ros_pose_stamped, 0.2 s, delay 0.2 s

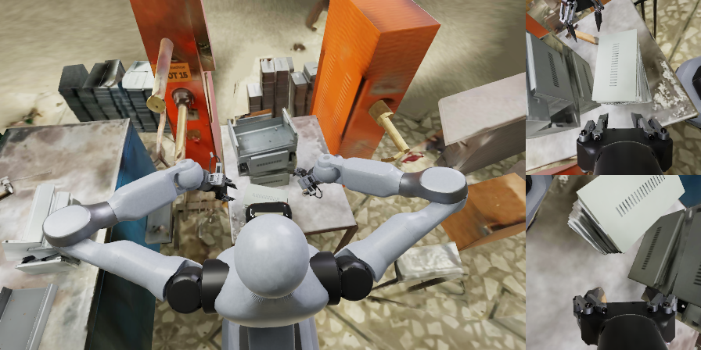R 482 -173 94, 38 23 -90, 75 49 44, 88. L 422 111 149, 21 -44 -87, -93 19 -33, 44. Camera -183 21 1167, 56 -3 -83, -7 -100 -1
right_pose: {position: {x: 0.4820, y: -0.1730, z: 0.0940}, orientation: {x: 0.467, y: 0.855, z: 0.196, w: 0.113}}
right_gripper: {position: 0.0881}
left_pose: {position: {x: 0.4220, y: 0.1108, z: 0.1493}, orientation: {x: 0.584, y: -0.770, z: 0.250, w: 0.050}}
left_gripper: {position: 0.0438}

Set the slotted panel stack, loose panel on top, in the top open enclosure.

right_pose: {position: {x: 0.4631, y: -0.1446, z: 0.0946}, orientation: {x: 0.476, y: 0.847, z: 0.198, w: 0.133}}
right_gripper: {position: 0.0883}
left_pose: {position: {x: 0.4220, y: 0.1109, z: 0.1492}, orientation: {x: 0.584, y: -0.770, z: 0.251, w: 0.050}}
left_gripper: {position: 0.0431}
